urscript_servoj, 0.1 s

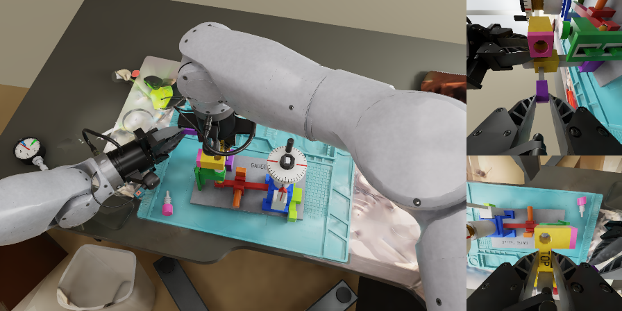R joints 10 -103 -30 -53 15 -30 68, 445 125 145, 3 -1 -100, -2 100 -1, 16. L joints 22 -22 30 -88 24 -10 49, 476 213 140, 72 -69 -4, -1 5 -100, 20. Camera 83 40 790, 47 7 -88, 16 -99 0
servoj([0.1751, -1.8027, -0.5243, -0.9185, 0.2692, -0.5315, 1.1866]) # right
rq_move(206) # right
servoj([0.3816, -0.3754, 0.5162, -1.5339, 0.4194, -0.1669, 0.8602]) # left
rq_move(194) # left

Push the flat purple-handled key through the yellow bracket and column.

rq_move(255) # right
rq_move(255) # left
